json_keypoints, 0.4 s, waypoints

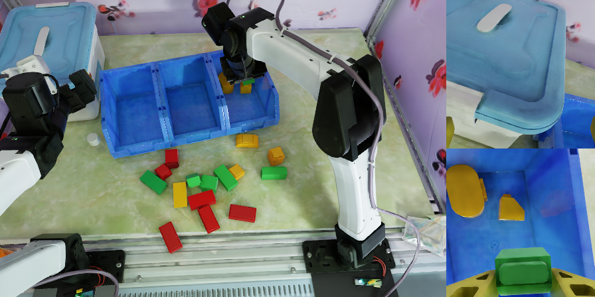R 445 -104 132, 46 -20 -86, 7 -96 26, 31. L 368 334 198, 92 22 -33, 30 -93 22, 93. Camera -106 -15 707, 50 -2 -87, -5 -100 0
{"right": {"points": [389.5, -79.2, 235.9, 443.0, -79.0, 125.5, 446.5, -128.1, 138.9]}, "left": {"points": [258.3, 308.0, 237.8, 385.5, 282.2, 210.6, 351.1, 386.8, 185.2]}}

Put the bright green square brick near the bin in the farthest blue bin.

{"right": {"points": [401.4, -79.1, 235.0, 457.0, -95.7, 129.5, 458.3, -114.9, 135.1]}}
